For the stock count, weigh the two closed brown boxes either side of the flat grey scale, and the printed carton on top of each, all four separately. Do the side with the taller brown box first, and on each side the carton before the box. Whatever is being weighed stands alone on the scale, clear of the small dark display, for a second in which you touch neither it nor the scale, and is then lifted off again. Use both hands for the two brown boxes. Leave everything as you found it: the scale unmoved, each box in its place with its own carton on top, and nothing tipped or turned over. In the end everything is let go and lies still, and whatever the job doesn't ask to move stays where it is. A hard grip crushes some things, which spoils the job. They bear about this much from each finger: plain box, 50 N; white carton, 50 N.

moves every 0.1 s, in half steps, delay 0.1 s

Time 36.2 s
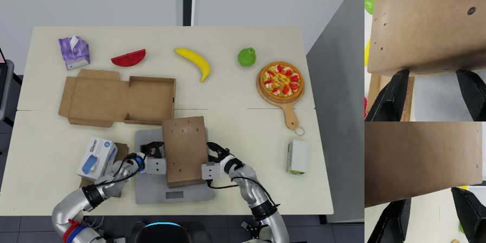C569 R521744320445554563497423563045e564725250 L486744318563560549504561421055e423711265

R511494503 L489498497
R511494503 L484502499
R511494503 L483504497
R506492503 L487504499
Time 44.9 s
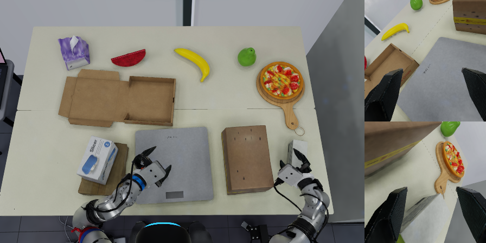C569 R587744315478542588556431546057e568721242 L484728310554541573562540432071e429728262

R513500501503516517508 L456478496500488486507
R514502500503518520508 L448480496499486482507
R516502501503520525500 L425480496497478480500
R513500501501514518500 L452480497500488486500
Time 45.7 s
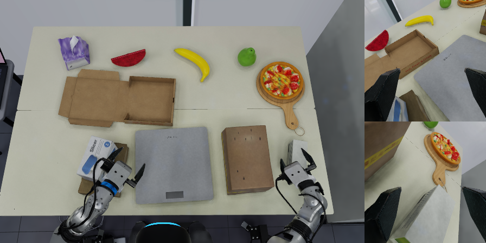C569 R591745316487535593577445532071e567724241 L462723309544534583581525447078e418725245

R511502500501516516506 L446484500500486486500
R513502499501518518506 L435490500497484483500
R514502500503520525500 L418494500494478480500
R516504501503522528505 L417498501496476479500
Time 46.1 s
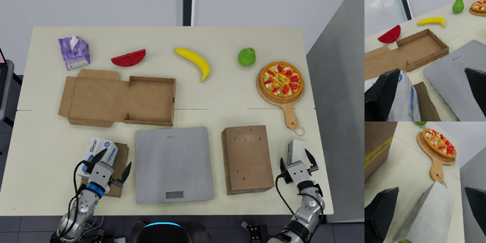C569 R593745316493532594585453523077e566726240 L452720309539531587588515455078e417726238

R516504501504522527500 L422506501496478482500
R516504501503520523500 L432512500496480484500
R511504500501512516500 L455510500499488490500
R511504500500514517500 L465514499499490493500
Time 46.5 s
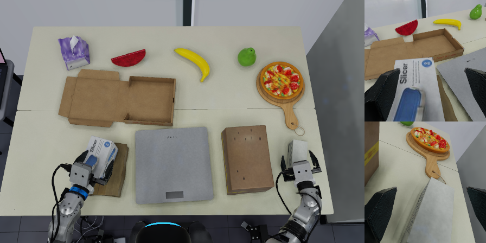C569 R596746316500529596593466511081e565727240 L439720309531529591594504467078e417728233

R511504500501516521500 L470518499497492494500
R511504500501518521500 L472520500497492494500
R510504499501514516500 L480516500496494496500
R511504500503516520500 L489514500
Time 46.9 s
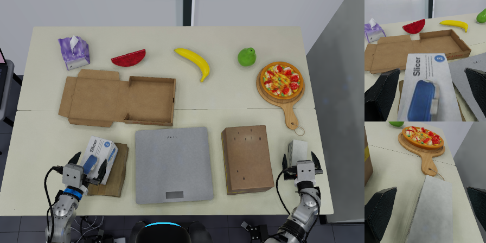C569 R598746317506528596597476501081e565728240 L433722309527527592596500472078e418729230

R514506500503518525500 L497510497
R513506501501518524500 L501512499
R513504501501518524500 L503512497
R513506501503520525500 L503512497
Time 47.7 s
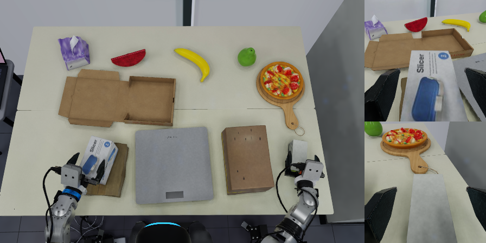C569 R602748317519528594598500480081e563730241 L432723309526529592596499473078e418729230

hold
hold
hold
hold
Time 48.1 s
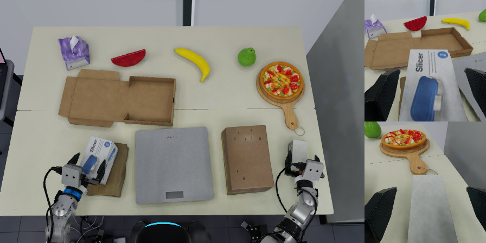C569 R602748317520528594598501479081e563730241 L433723309526529592596499473078e418729230

hold
hold
hold
hold
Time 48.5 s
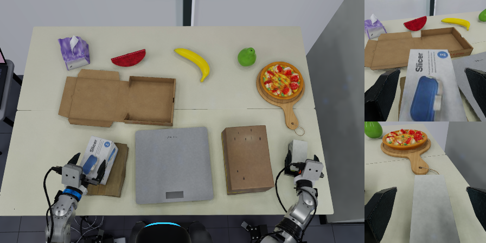C569 R602748317519528594598501480081e563730241 L433723309526529592596499473078e418729230

R500510500499498499500
R500520500
R500534500
R500540500
R499542499
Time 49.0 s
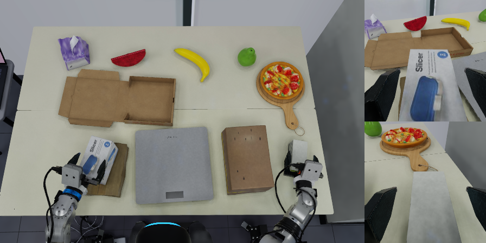C569 R602751317519527594598501480081e563731242 L433723309526529592596499473078e418729230

R499534499
R496528499
R496526499
R494524500
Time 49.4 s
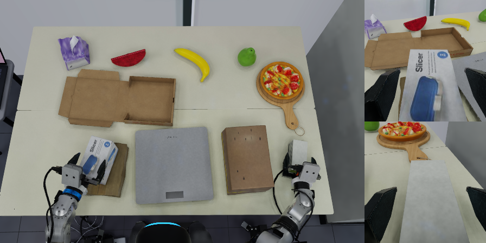C569 R602756317519527594598501480081e562731244 L433723309526529592596499473078e418729230

R494524500
R494522500
R494520500
R494518500
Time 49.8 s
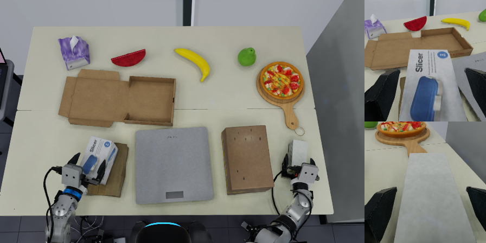C569 R603758317519527594598501479081e561731246 L433723309526529592596499473078e418729230

R493514501499496501460
R493510501499496501460
R493508501497496500472
R494504500499498499490
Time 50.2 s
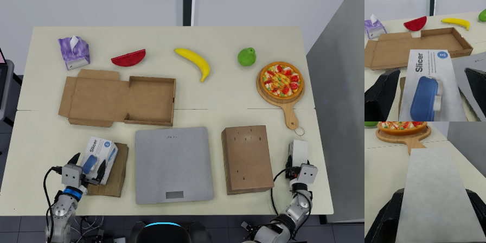C569 R602760317518527594598502480050e561731247 L433723309526529592596499473078e418729230

R496504501499498499491
R496504501497498500491
R496504501
R497504500
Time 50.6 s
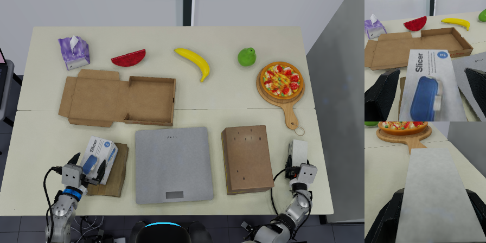C569 R602760317518527594598501481050e561731247 L433723309526529592596499473078e418729230

R499504499
R499504499
R499504499
R499504499
R499504499
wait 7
R499496499
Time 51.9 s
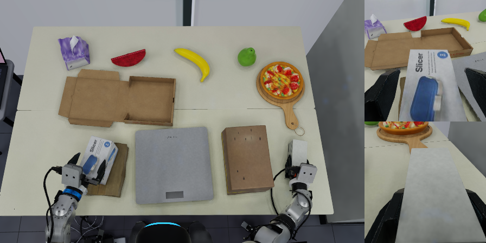C569 R602760317518528594598501481050e561731247 L433723309526529592596499473078e418729230

R499488499
R496462501
R494438503503500500490
R484398507507496501490
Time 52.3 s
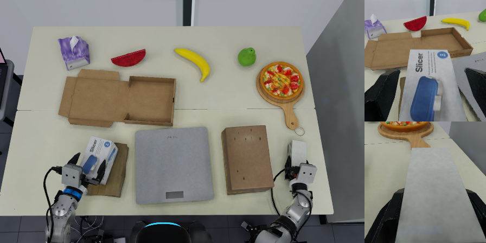C569 R601759316517532593598500482050e562731244 L433723309526529592596499473078e418729230

R480362514513492499490
R467342518514488497490
R456346515513486499490
R438356511511480500490
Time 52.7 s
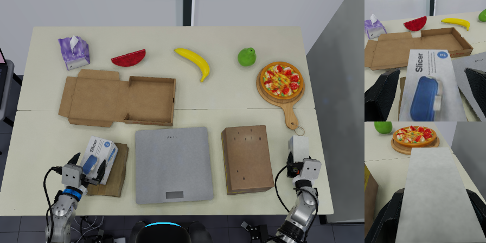C569 R596742316512533594599501487050e565728238 L433723309526529592596499473078e418729230

R425364510511476500490
R419394510511474500490
R421420508511474500490
R428436507511476500490
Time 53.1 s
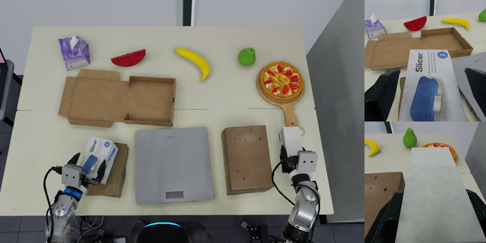C569 R583726318498533595600502502050e568723237 L433723309526529592596499473078e418729230

R426452506510476499490
R422470507510476499490
R422482507510476499490
R431498507511478500490
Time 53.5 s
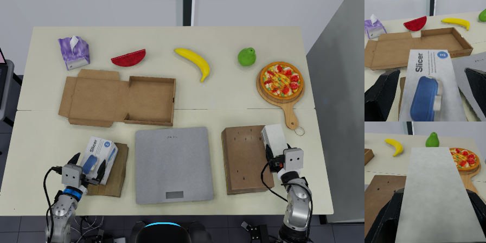C569 R570723318483532593599502517050e568723237 L433723309526529592596499473078e418729230

R446504506511482500490
R459506507511486500490
R472500506510490499490
R483498506510494499490
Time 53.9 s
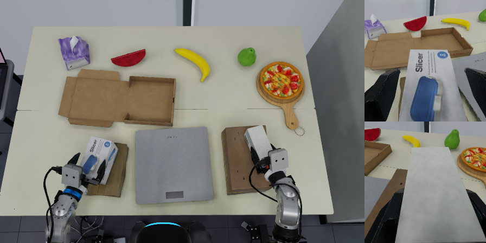C569 R560728318473532591596504528050e566727237 L433723309526529592596499473078e418729230

R492496506510498499490
R496496507511498497490
R497494506511498497490
R499492507510500499490
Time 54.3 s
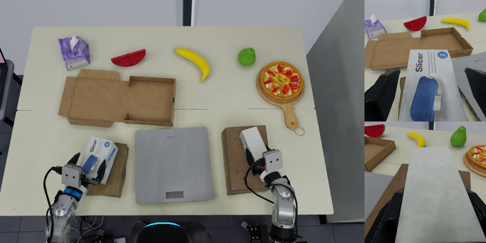C569 R557731318470532590595503530050e565728236 L433723309526529592596499473078e418729230

R501492504508500500490
R504496504507502501490
R504498504506502500490
R506498503
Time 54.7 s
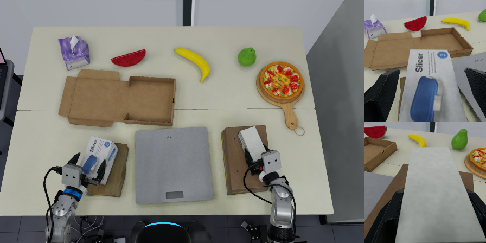C569 R556732319470529591595502531050e564729236 L433723309526529592596499473078e418729230

R506496503
R507496501
R507496501
R507496501
R507496501
R507496501
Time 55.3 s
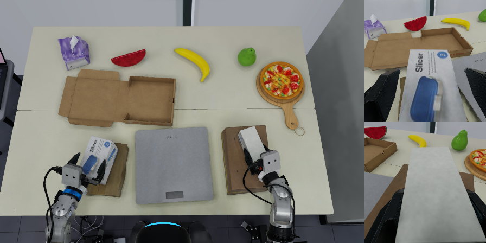C569 R556732319469529591595501531050e564730236 L433723309526529592596499473078e418729230

R507496501
R506496500
R504496501
R503496500
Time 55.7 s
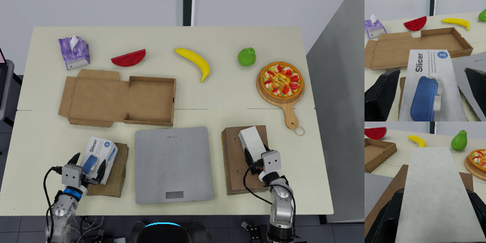C569 R556732319470528591595502531050e564730236 L433723309526529592596499473078e418729230

hold
hold
hold
hold
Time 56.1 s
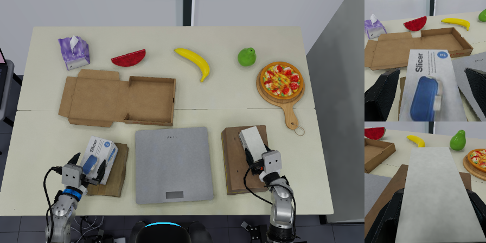C569 R557732319470528591595502530050e564730236 L433723309526529592596499473078e418729230

R499496501501498499526 L499506501
R499496501501498499526 L499514501
R499494501503498500524 L497528503
R499492501503498500509 L496538501
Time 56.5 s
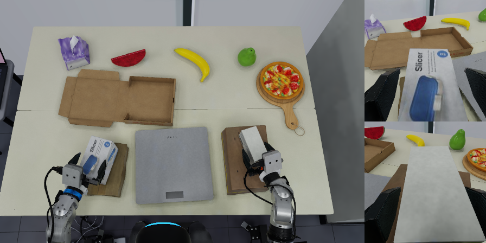C569 R557732319471529591595502530075e564729236 L433725309527529592596499473078e419730229

R497474503 L497538500
R499460501 L497532500
R497454503 L499526499
R497468500 L497518500
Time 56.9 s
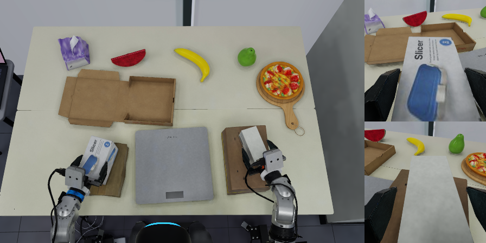C569 R557728319471528591595500531081e565728237 L432731309526529592596498473078e420732227

R497474500 L499514499
R497478500 L499514499
R499476501 L499516499
R499478501 L499514499
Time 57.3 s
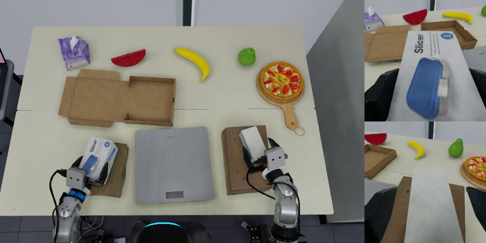C569 R557724320470528591595500531081e566726238 L432733309526529592596499473078e421733226

R499480501 L499512499
R499482501 L499510499
R497490500 L500512500
R499494499 L500514500
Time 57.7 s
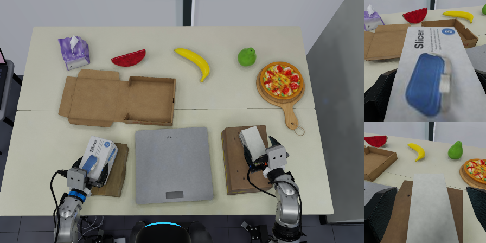C569 R557721320470528591595501531081e567725239 L432735309526529592596499473078e422733225

R499496499 L500510497500502500483
L500506497500502500483
L499502499500500500490
L499502499500500500490
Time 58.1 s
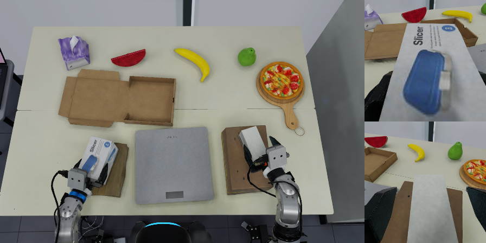C569 R557720320470528591595501531081e567725239 L432736309527528592596499472071e422734224

L499504499500500500490
hold
hold
hold
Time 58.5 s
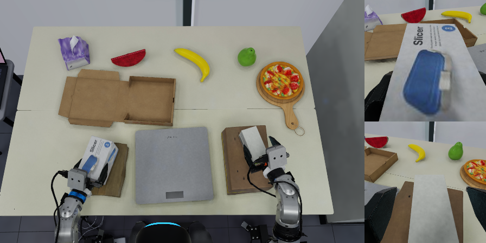C569 R557720320470528591595501531081e567725239 L432736309528528592596499472071e422734224

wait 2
L500496500
L501488501
L514468509497498500490
L528450517500496500490
L551444526
